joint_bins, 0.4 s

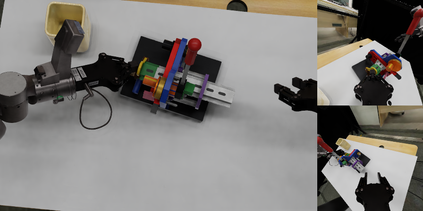R joints 55 82 -89 -110 87 18 7, 401 -232 172, 45 55 -70, 46 -82 -35, 39. L joints -11 36 38 -78 -42 7 -39, 434 73 91, 40 -86 -33, -78 -51 38, 0. Camera 149 -7 1087, 20 2 -98, 10 -99 0

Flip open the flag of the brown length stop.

128 128 128 128 128 128 128 142 128 128 128 128 128 128 129 0
